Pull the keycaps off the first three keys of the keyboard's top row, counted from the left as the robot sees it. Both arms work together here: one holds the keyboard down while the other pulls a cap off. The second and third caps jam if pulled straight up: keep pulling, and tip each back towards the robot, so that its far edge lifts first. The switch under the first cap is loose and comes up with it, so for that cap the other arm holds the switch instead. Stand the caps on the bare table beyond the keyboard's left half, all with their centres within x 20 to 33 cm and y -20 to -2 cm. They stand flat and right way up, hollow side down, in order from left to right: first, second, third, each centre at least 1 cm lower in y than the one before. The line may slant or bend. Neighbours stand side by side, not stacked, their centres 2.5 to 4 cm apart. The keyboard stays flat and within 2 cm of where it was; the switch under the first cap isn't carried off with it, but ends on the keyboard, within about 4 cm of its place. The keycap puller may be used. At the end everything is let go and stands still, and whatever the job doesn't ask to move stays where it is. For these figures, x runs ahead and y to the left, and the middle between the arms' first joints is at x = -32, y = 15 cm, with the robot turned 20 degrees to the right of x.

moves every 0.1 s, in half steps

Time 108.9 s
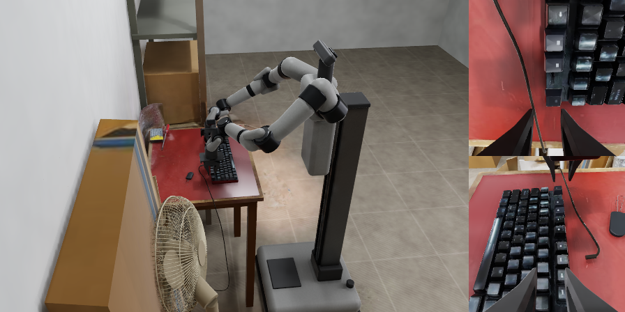C535 R475799698511551415401502488025e546729747 L475804654499600499599501513025e531724600

R498496500
hold
L506506503502500504500
L510512505499500510500
L510518503499500510500
L506520497
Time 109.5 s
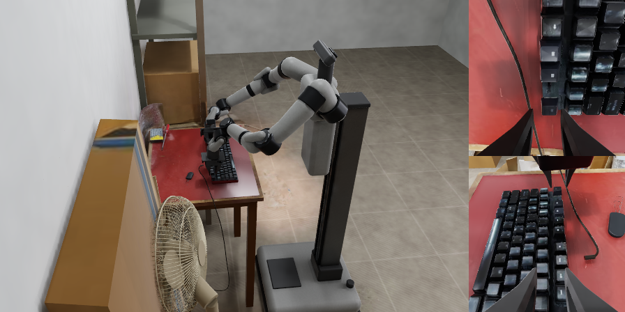C535 R475799698511551414401501488025e546729747 L476806656495600500599505513025e532726600

L505522492
L501522494
L500520496
L501516494
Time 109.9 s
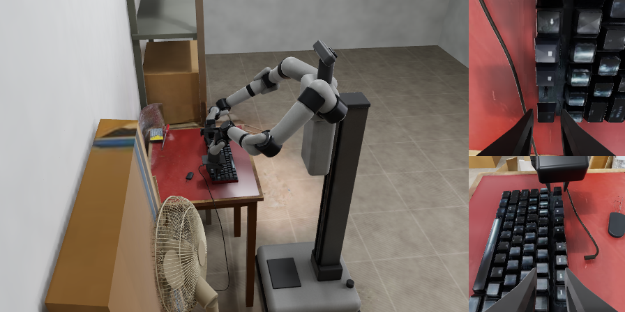C535 R475799698511551414401501488025e546729747 L477809655495600500599504514025e532728600

L500508498
L498506498
L498504498498500502476
L500504496498500502476
